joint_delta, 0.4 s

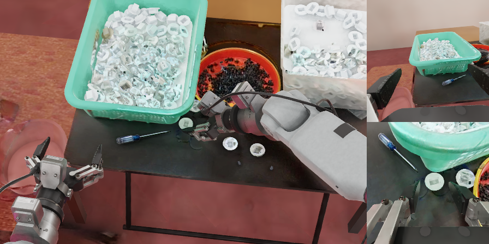R joints 25 60 -81 63 77 -17 -28, 693 -19 8, 36 60 -71, 87 -50 2, 50. L joints 63 -47 -20 -131 -52 33 -29, 546 211 170, 96 -14 -25, -14 -99 0, 100. Camera 12 -14 1095, 53 1 -85, 2 -100 0

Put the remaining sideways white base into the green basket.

R485518504472506505493501
